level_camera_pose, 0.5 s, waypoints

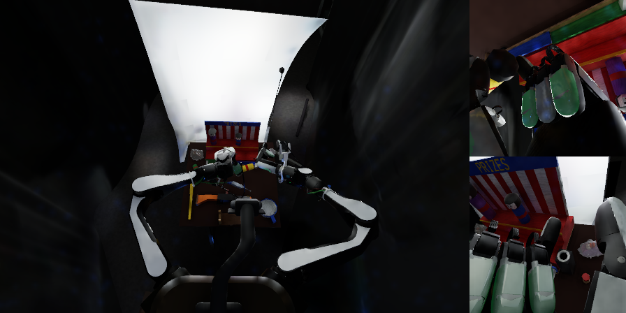R 176 924 652, 29 41 87, 89 -44 -9, 44, tips 45 106 70, 47 38 75, 21 76 6, 35 74 -11, 48 72 -25. L 20 997 557, 72 69 -1, -31 33 89, 32, tips 31 -98 73, 31 -41 76, 20 -73 13, 36 -71 1, 49 -73 -16. Camera 1123, 1 84 54, 100 -1 0
R544731413529541587589456491044t500500500i500500500m500500500r500500500l500500500 L505749389572569499469533589032t500500500i500500500m500500500r500500500l500500500

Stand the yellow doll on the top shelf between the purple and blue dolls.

R539728404546514587569432474051i500501500 L503731390581558498461557572000
